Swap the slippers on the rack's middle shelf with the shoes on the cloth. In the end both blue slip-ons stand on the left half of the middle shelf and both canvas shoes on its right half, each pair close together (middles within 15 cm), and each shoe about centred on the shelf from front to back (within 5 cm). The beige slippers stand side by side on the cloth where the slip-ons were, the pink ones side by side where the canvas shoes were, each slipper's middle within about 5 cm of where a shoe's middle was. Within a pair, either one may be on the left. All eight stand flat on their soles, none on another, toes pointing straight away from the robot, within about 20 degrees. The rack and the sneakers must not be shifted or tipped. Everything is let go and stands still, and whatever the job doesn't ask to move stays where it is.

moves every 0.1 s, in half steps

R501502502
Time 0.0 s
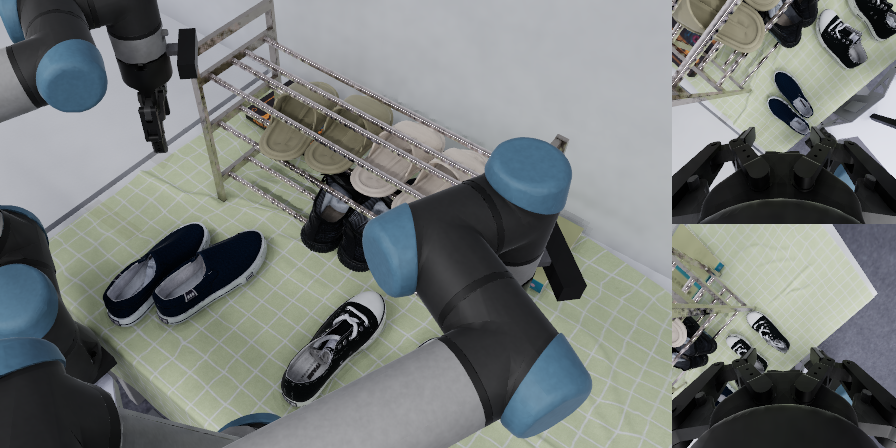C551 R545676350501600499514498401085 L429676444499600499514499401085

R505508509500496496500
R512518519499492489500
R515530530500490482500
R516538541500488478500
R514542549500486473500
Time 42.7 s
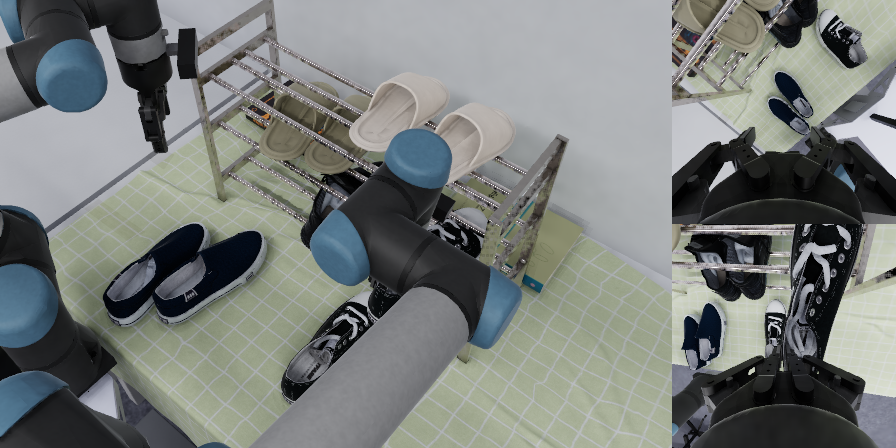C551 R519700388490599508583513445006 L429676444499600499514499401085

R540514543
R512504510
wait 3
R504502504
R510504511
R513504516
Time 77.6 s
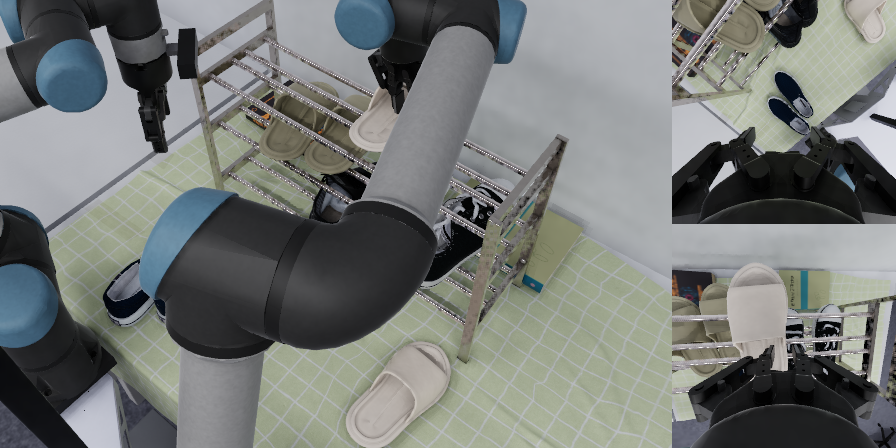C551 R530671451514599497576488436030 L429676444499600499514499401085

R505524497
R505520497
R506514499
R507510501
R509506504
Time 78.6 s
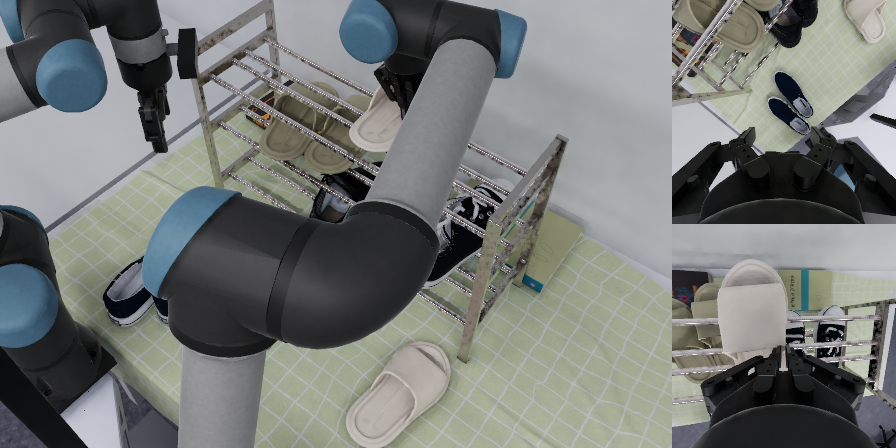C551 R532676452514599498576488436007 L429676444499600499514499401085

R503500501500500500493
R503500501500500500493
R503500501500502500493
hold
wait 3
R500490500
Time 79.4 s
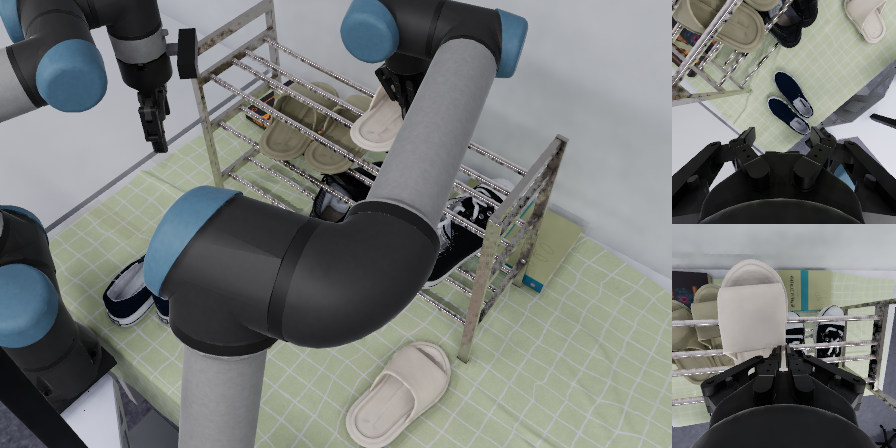C551 R533676452514599497575488435007 L429676444499600499514499401085

R500478500
R495444494
R489418488
R490436489
R496470496
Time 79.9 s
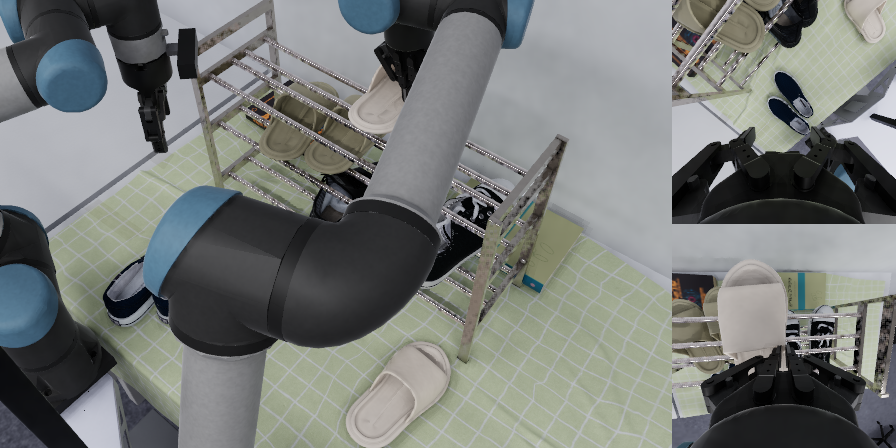C551 R532665450514599497575488435007 L429676444499600499514499401085

R497494499
R497494499
R497496499
R497494499
R499496498
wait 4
R494498496
R474498484
R444498465502498499493
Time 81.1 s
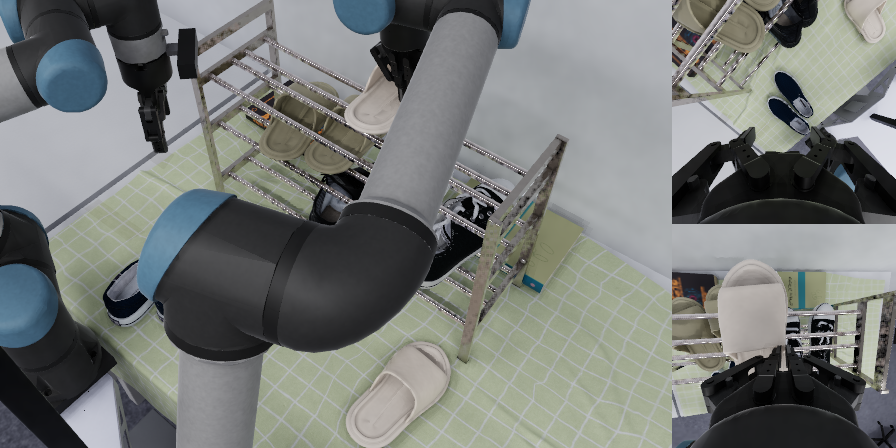C551 R528664448514599497575488435007 L429676444499600499514499401085

R416500444
R395502425
R380508404502498499493
R370518384504498498493
R367528365505498497493
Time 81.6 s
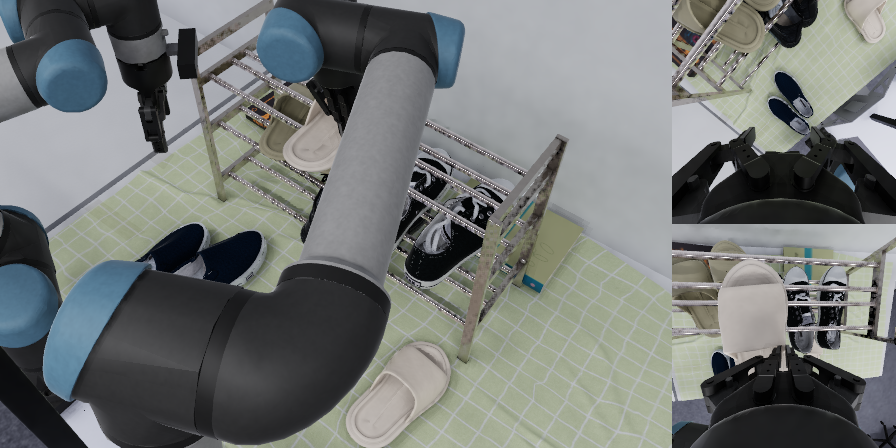C551 R503666428515599500576488436007 L429676444499600499514499401085

R369540351504498498493
R378552342504496498493
R390564336
R404574336504498498493
R419580344504498498493
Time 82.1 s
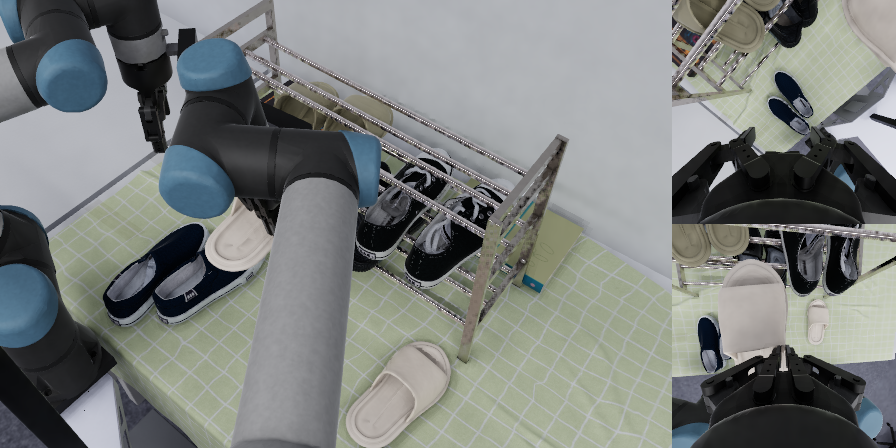C551 R477679391516599502577489437007 L429676444499600499514499401085

R434582356
R449578373504498498493
R463568395
R474554421
R486534454
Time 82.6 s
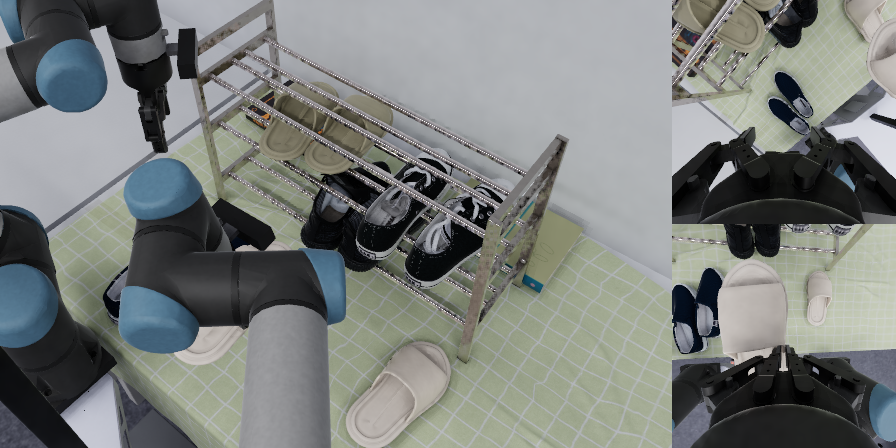C551 R467695366517598505578489438007 L429676444499600499514499401085

R495518480
R500506496
hold
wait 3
R505510506
R519532524
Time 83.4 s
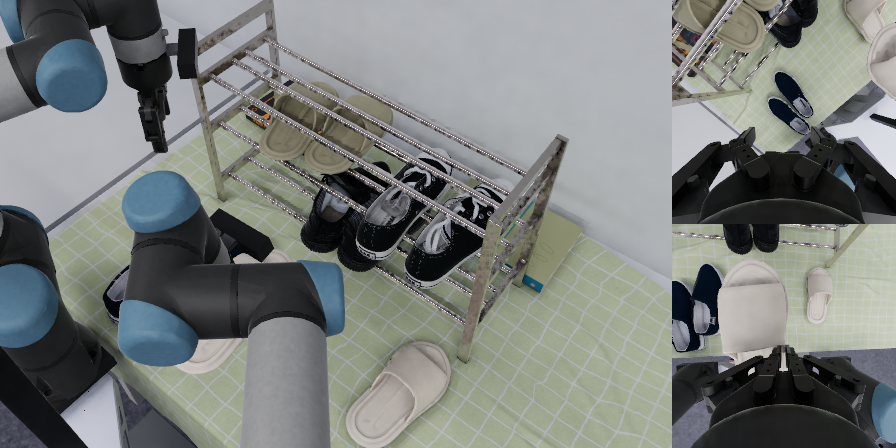C551 R467697365517598505578489438007 L429676444499600499514499401085

R540564547
R561594563
R581618567496500500493
R597634559
R609644543495502503493
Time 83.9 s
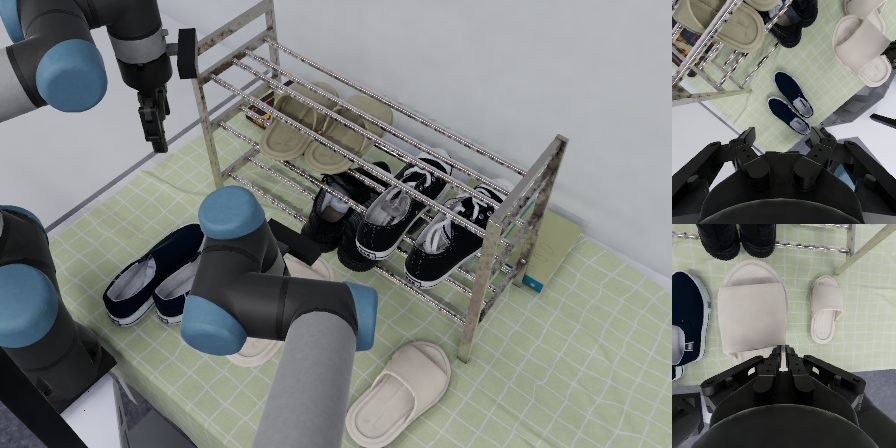C551 R484721378517598503578488438007 L429676444499600499514499401085

R611644525
R606636505495502503493
R593622489
R578600481
R556574478
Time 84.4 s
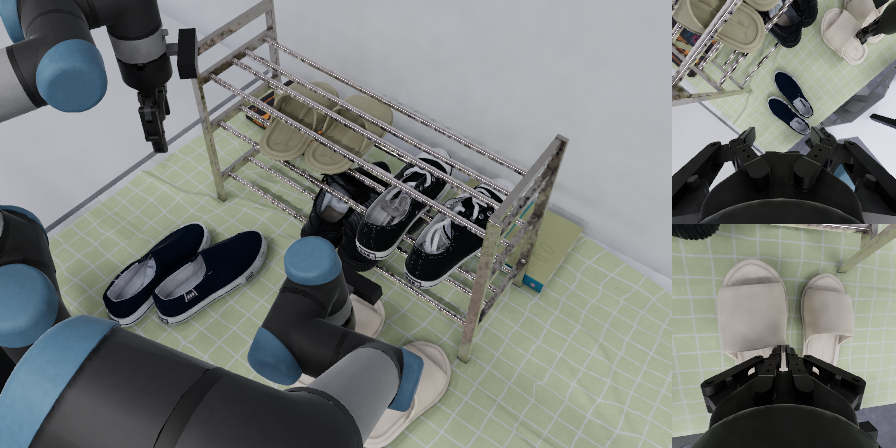C551 R506749378516599501577488438007 L429676444499600499514499401085

R534546483498500501493
R513522491
R504506498
hold
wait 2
R500508500
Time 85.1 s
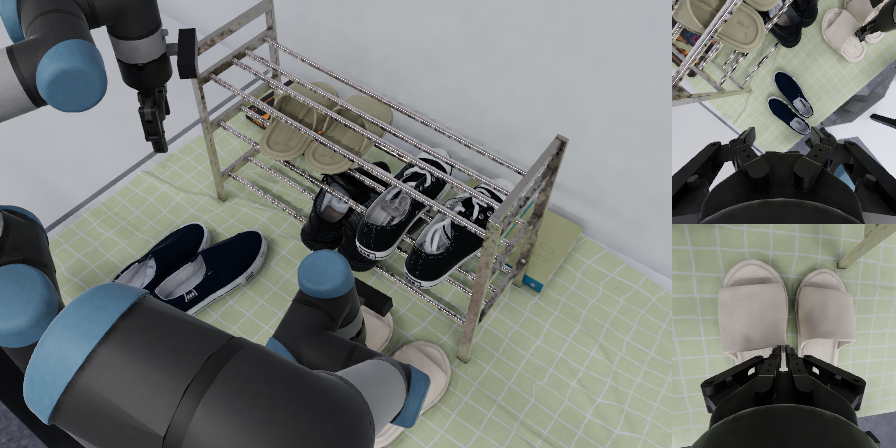C551 R509753376516599500577487438007 L429676444499600499514499401085

R500514500
R500520500
R500520500
R500514500500500500521
R500506500500500500521
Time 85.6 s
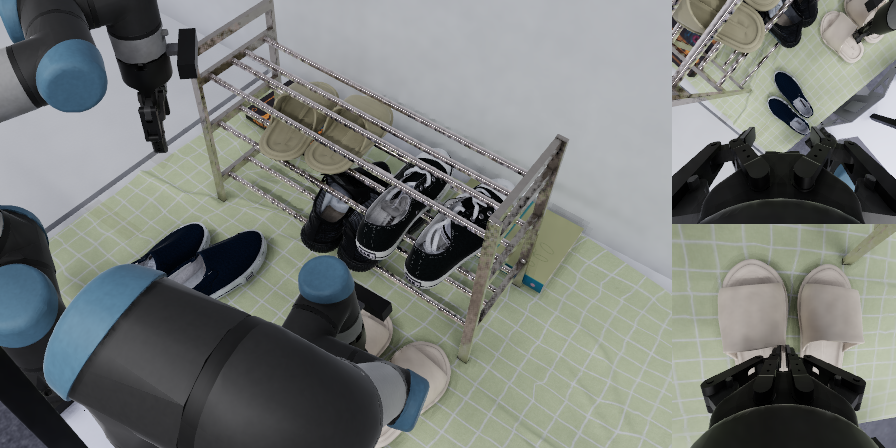C551 R509756377516599500577487438013 L429676444499600499514499401085

R500500500500500500521
R500500500498500501510
hold
hold
hold
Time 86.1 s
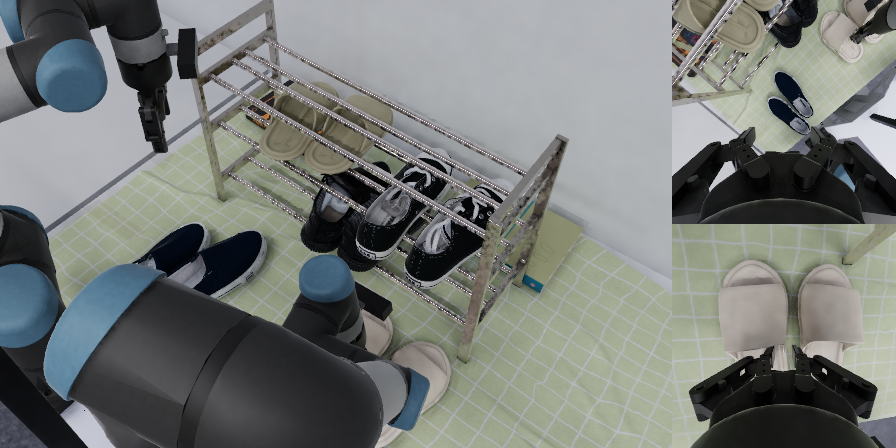C551 R509756377516599499577487438028 L429676444499600499514499401085

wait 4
R491454500
R485406501
R481374503
R486380503
R487386502
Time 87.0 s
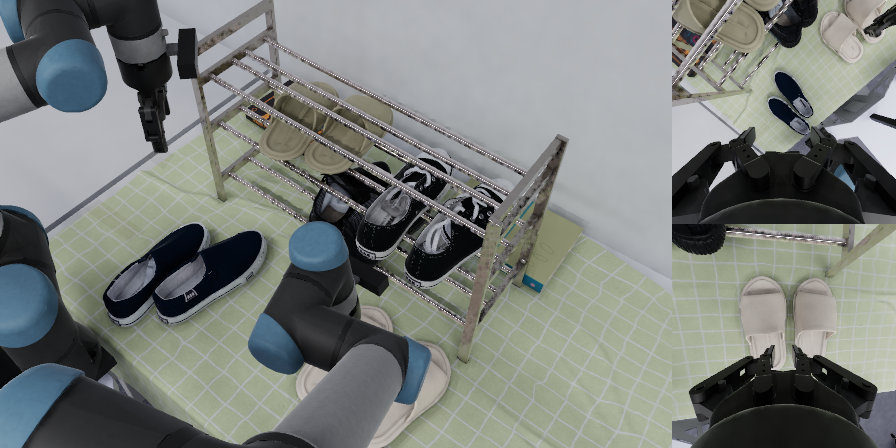C551 R506735376516599499577487438028 L429676444499600499514499401085

R487384502
R488384499
R488384499
R494384496
R496384497
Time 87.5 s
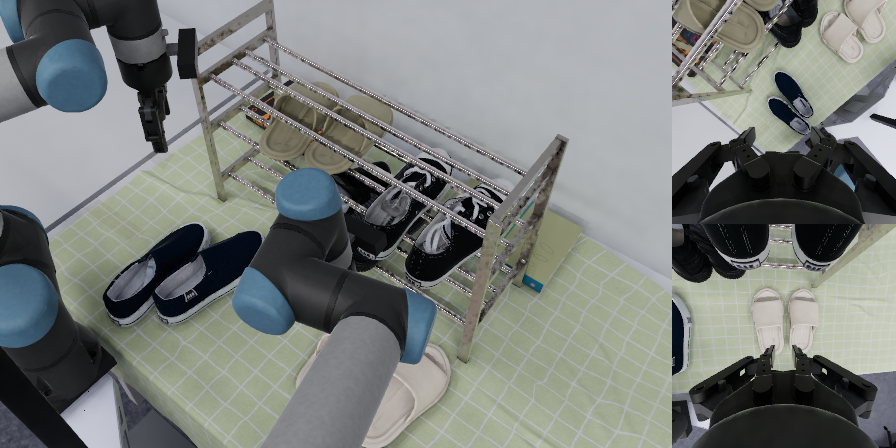C551 R503709376516599499577487438028 L429676444499600499514499401085

R501426497
R500470500
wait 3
L503502501502500499500
L512510505509498495500
L524522512518496491500
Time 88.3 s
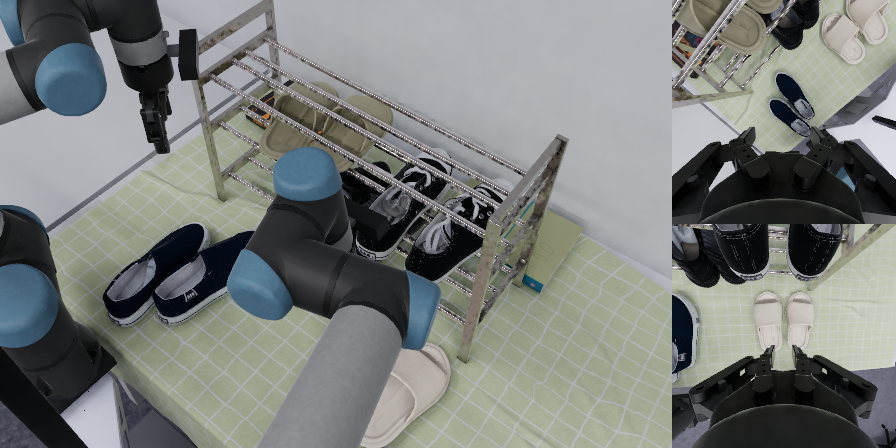C551 R504703376516599499577487438028 L430677444500600502514502401085

L538532517529492486500
L548536520535488480500
L556536519537486472500
L560532517537484463500
L562528511538482456500
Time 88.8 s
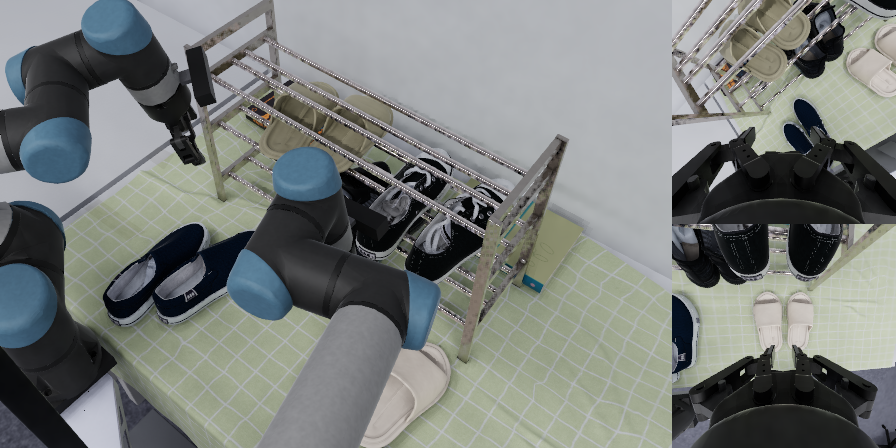C551 R504703376516599499577487438028 L442685449519593530527525407085

L559522506533478450500
L554516500527478446500
L545510495521478444500
L537504493515480445500
L525502492510484448500
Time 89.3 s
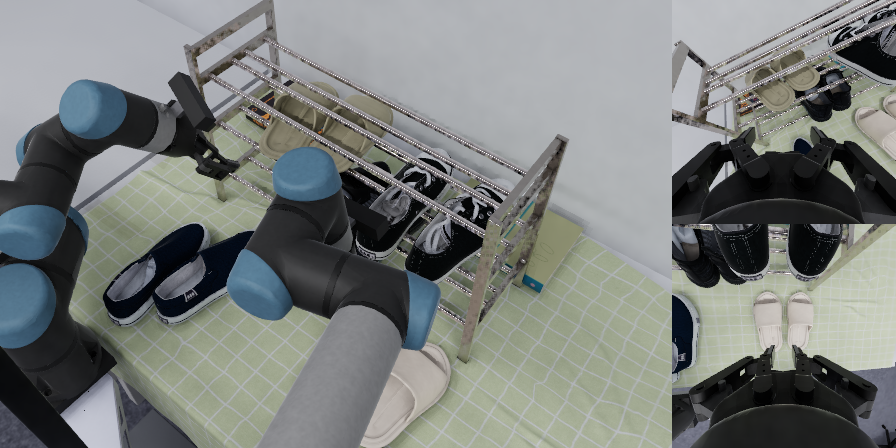C551 R503703376516599499577487438028 L453688448548571552554524419085

L516502492504488455500
L508502494503490467500
L504500496501492479500
L501500497500496491500
hold
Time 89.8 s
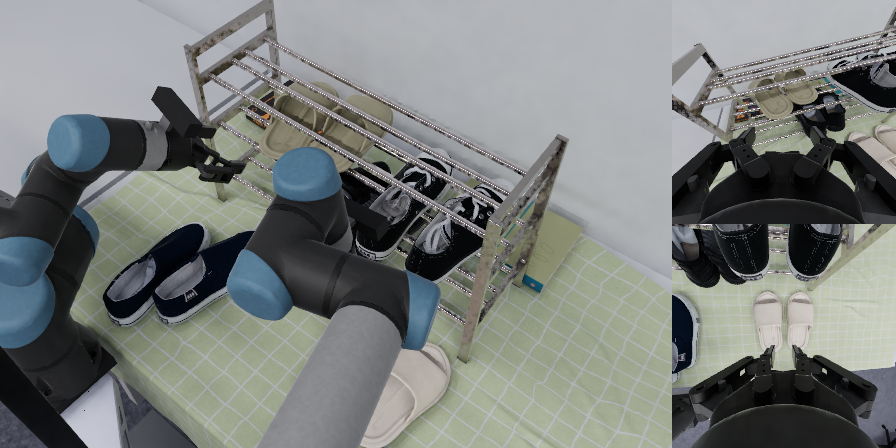C551 R503703376516599499577487438028 L455688447557559557562513423085

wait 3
L503500501
L512496501503500496500
L523490502504500496500
L537484502507498492500
L548482503509498491500
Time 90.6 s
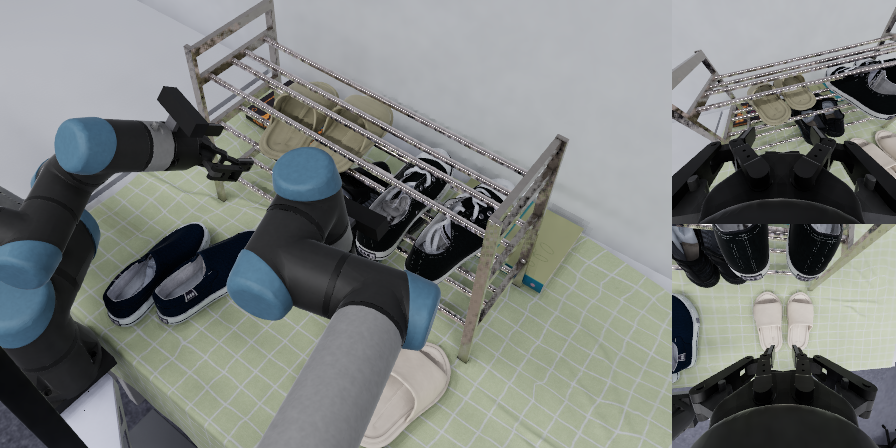C551 R503703376516599499577487438028 L459686448559555559563513424085

L559480502510496488500
L567478500511496486500
L572478497511496486500
L574482496512496483500
L573486494512494483500
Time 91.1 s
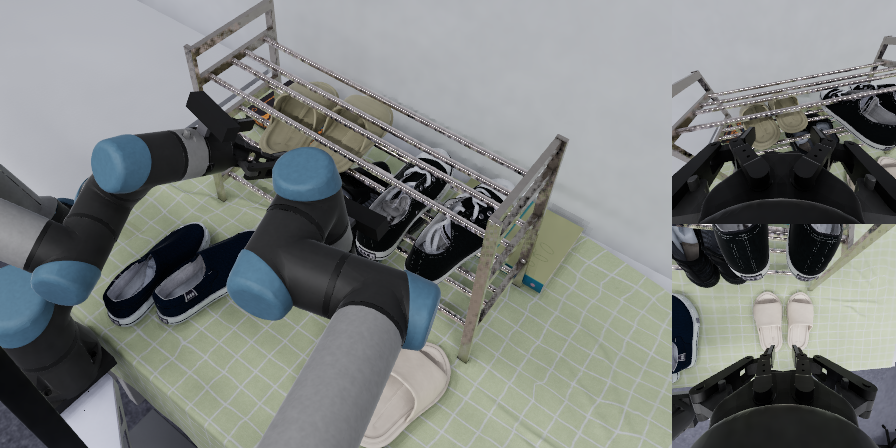C551 R503703376516599499577487438028 L474682447563543565567512427085

L572492493512492480500
L569498490512492480500
L563506486512492478500
L555512485510490479500
L547518483508490480500
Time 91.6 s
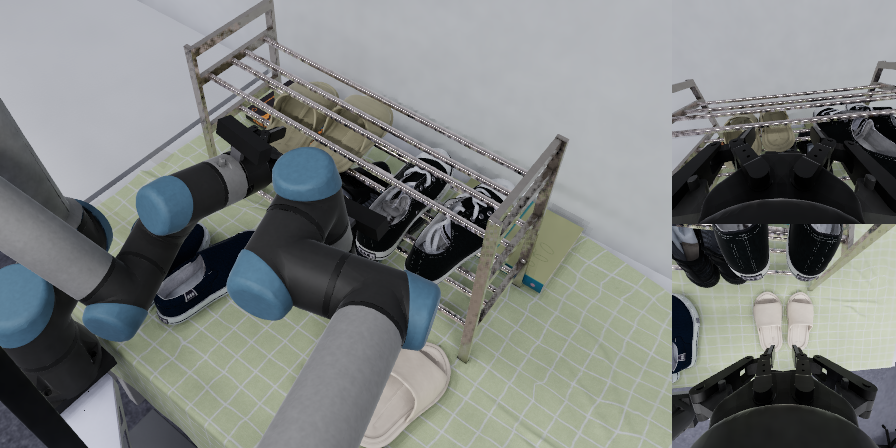C551 R503703376516599499577487438028 L488683445564526573574506433085

L539526485508490480500
L529532483506490481500
L521536485505490484500
L513536487504490485500
L508538489504492485500
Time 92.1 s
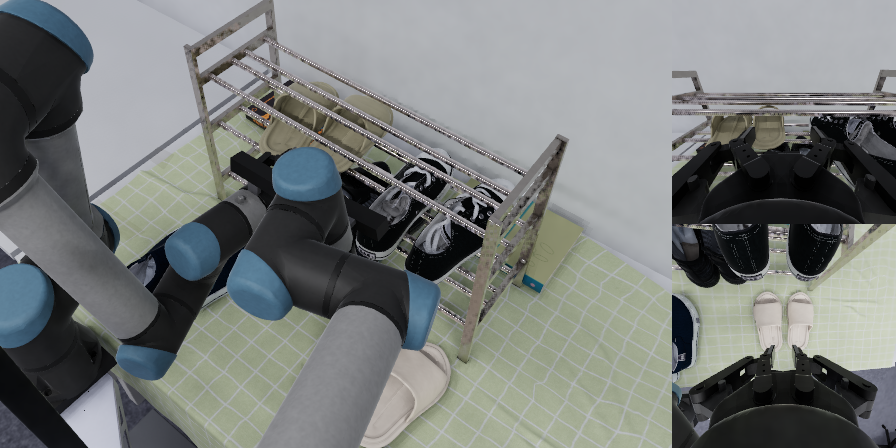C551 R503703376516599499577487438028 L493690442560514578579498439085

L502538490502492486500
L500534491504494489500
L498528492503494492500
L499522494502496495500
L498514496
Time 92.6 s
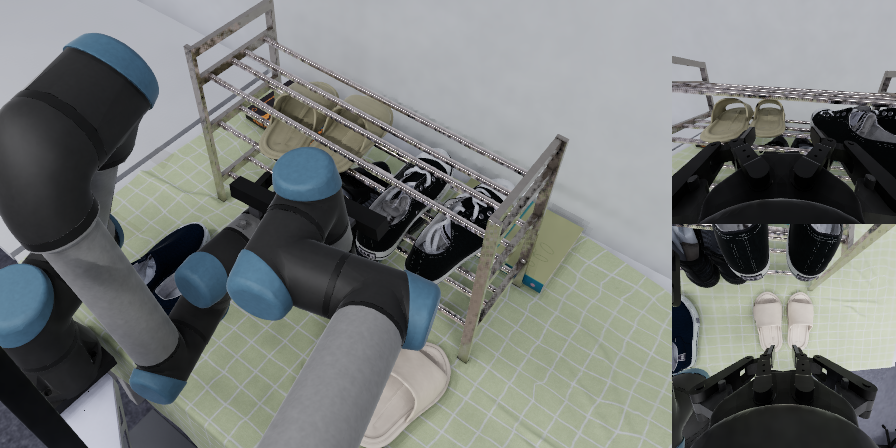C551 R503703376516599499577487438028 L493696440558509581582493443085

L502506499
hold
hold
hold
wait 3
L507502510499500498481
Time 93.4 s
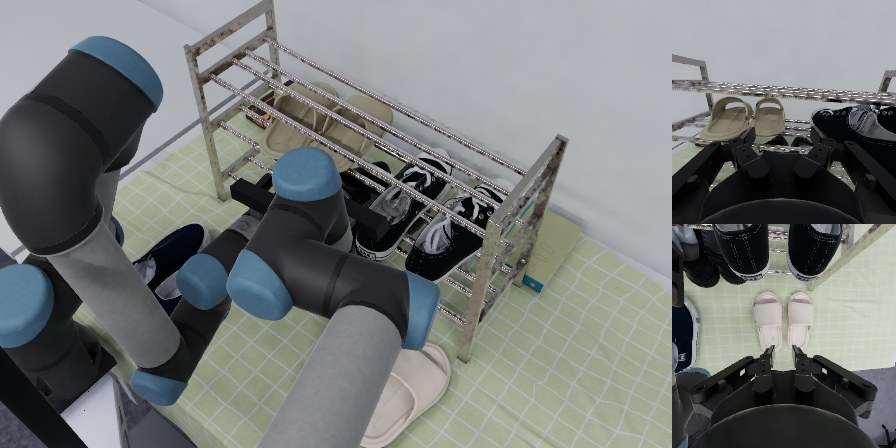C551 R503703376516599499577487438028 L493697440558508581582493443085

L513504521499500498481
L518504527500500500482
L518504527
L520502526
L518504527
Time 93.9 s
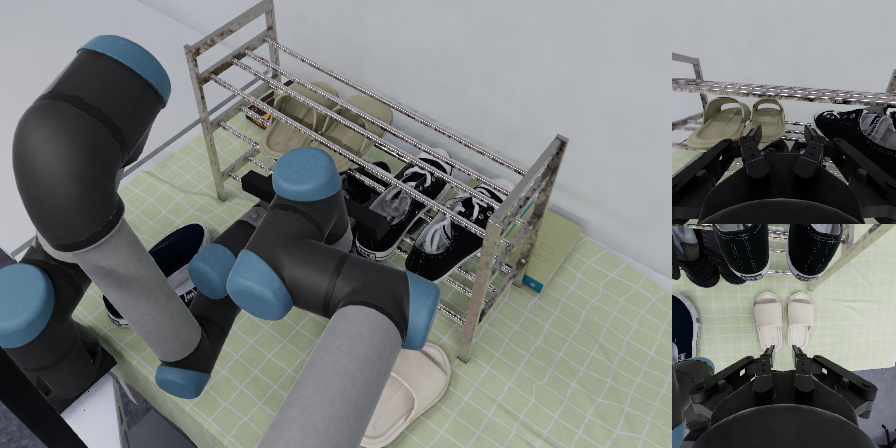C551 R503703376516599499577487438028 L497698446558508581582492443066

L512502519
L512502519500498500481
L515502521500500500481
L519504529500500500482
L519504529
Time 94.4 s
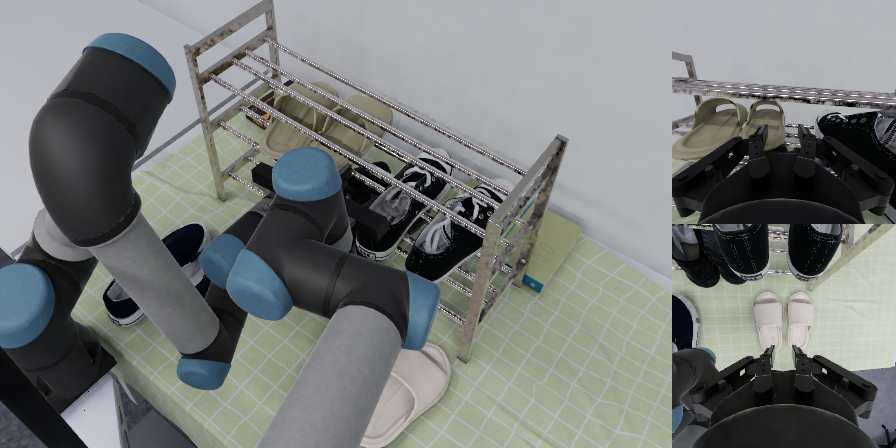C551 R503703376516599499577487438028 L501699451558508581582492443047

L518504527
L518504527
L512502519
L513502521500500500484
L515502521500500500484
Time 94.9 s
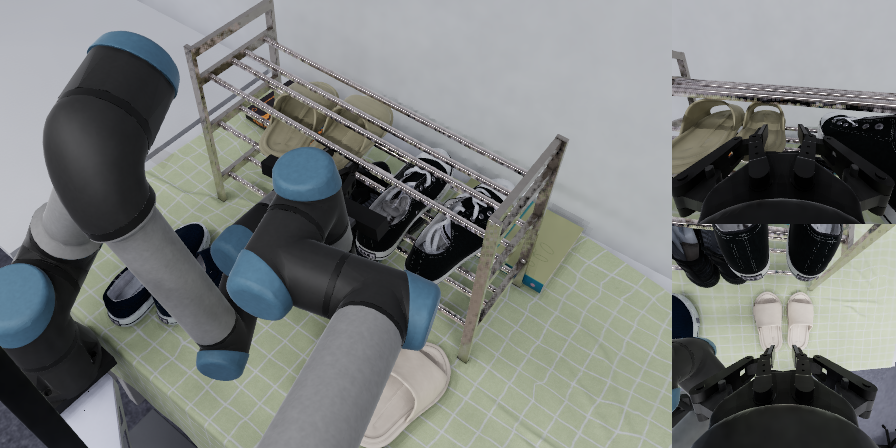C551 R503703376516599499577487438028 L504699456558508581582492443040

L521504528500498500484
L518504527
L518504527
L518504527
L516504523
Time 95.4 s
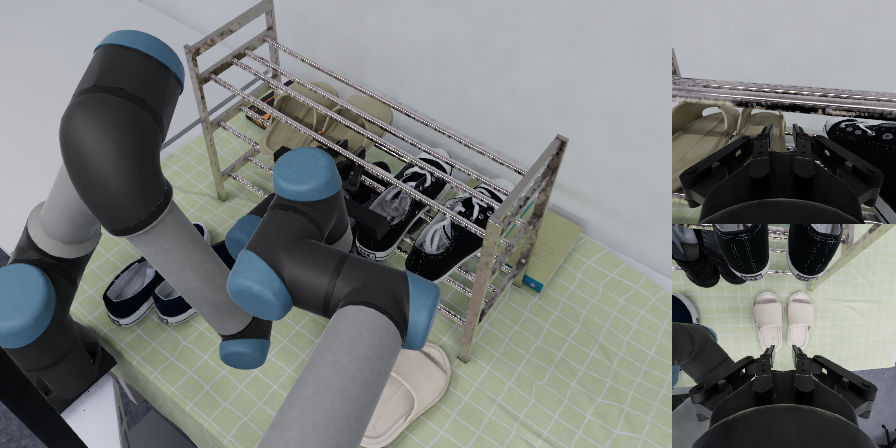C551 R503703376516599499577487438028 L509700462557508582582492444031

L517504525
L517504525
L519504529
L518504527
L518502527
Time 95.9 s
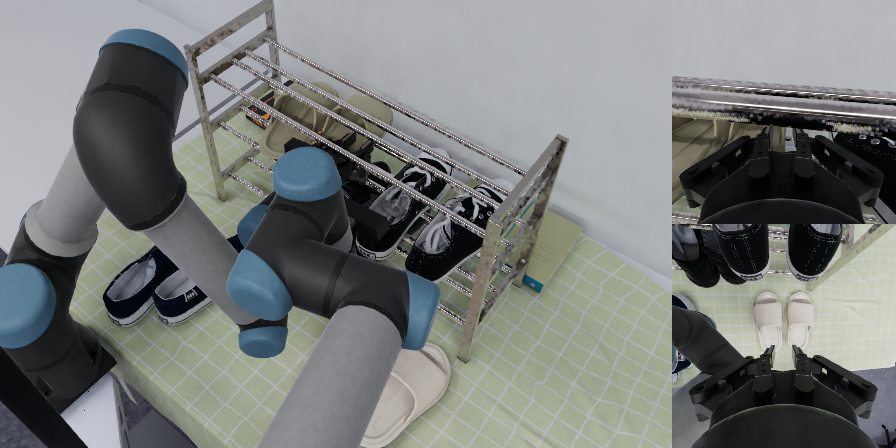C551 R503703376516599499577487438028 L513701468557508582582492444031

L513502521
L510502515
L508504512
L509502513
L505502509500500500469
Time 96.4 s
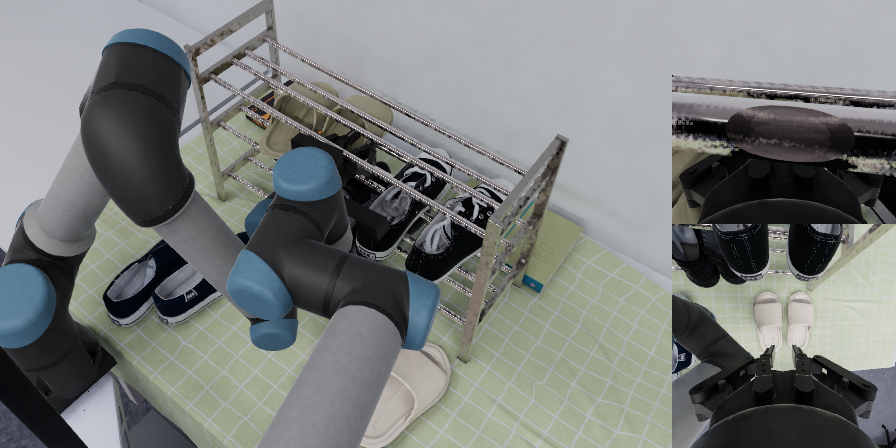C551 R503703376516599499577487438028 L515701471557508582582492444031

L503500505500500500469
L500502500500500500469
L500502500500500500484
L500502500500500500493
L500502500501500502493
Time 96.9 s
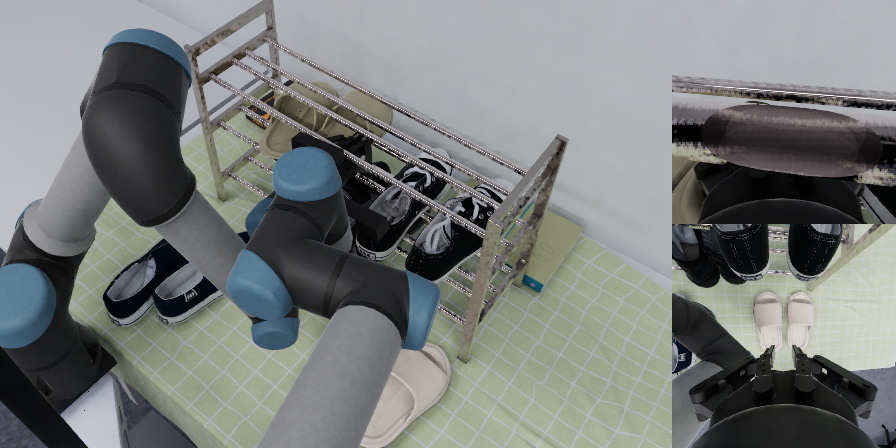C551 R503703376516599499577487438028 L515701471557508582582492444007

L500502500501500502493
hold
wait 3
L498496496
L496490493
L492490484
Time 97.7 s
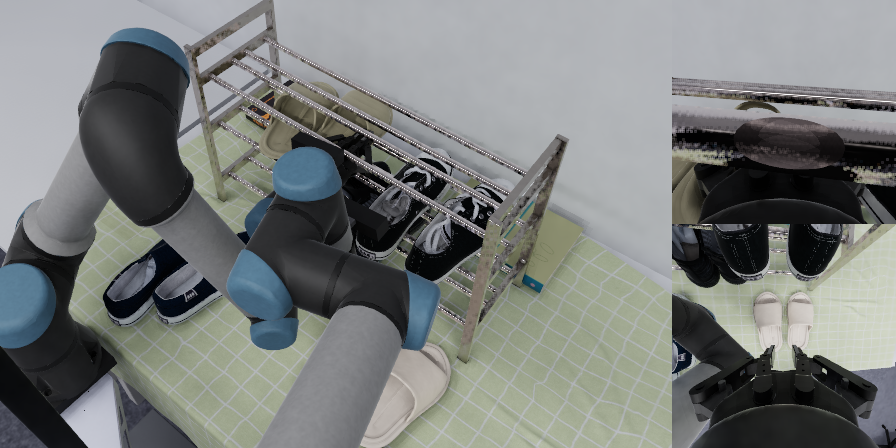C551 R503703376516599499577487438028 L515700470557508582582493444007

L487492475
L485496470
L485494470
L485494470
L485494470
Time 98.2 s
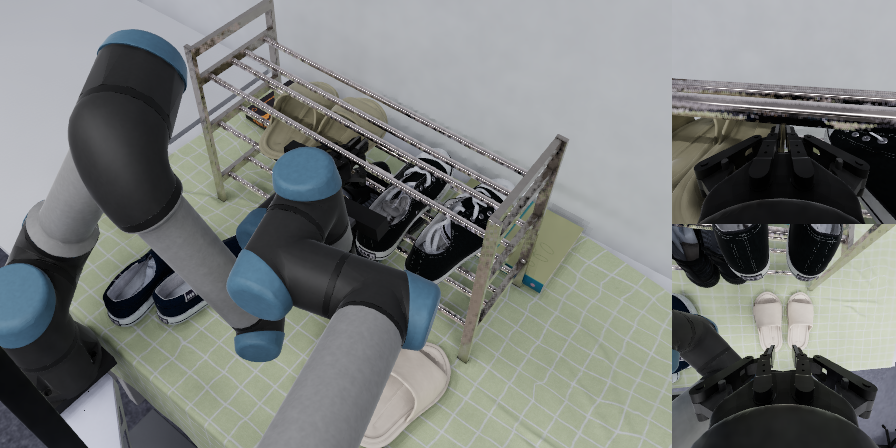C551 R503703376516599499577487438028 L512700464557508582582493444007

L484494468
L485494470
L489494479
L489494479
L487494475
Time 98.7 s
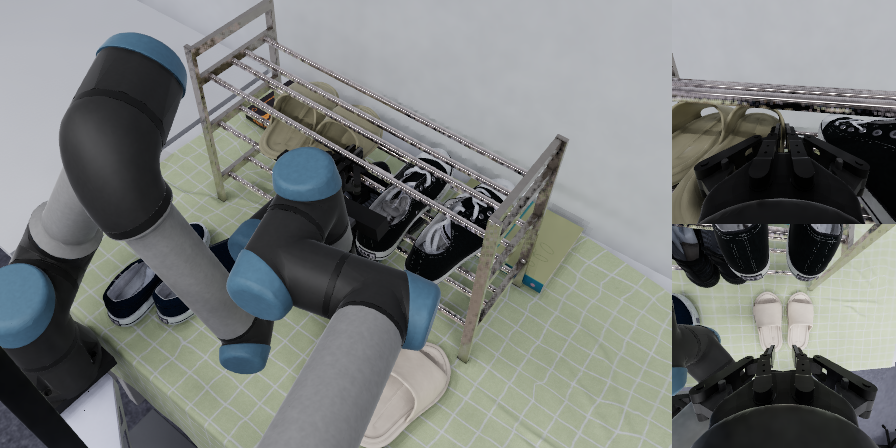C551 R503703376516599499577487438028 L509700458557508582582493444007

L485494470
L485494470
L485494470
L484494468
L485494470
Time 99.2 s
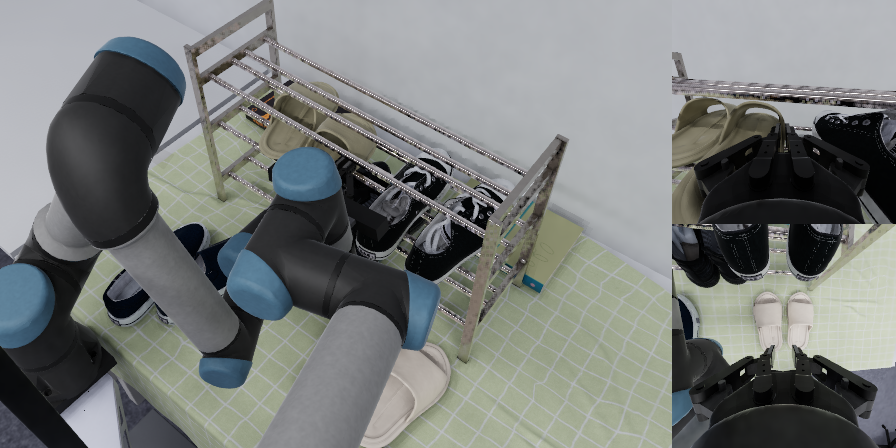C551 R503703376516599499577487438028 L506700452557508582582493444007

L485494470
L489496479
L489496479
L487496478
L485494470
